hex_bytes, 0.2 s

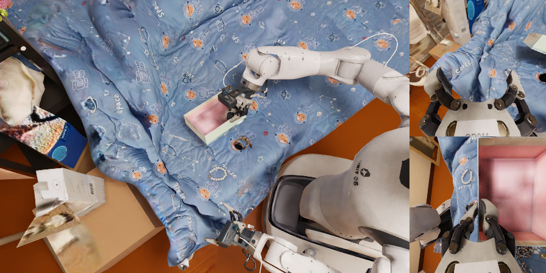R 99 1107 360, -41 60 -69, -59 40 70, 2. L 21 1053 -10, -85 29 45, 47 0 88, 126. Camera 1236, 0 97 26, 100 0 0

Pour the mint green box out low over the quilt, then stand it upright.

77D83E92272F75E67EFFF800800800800800800000
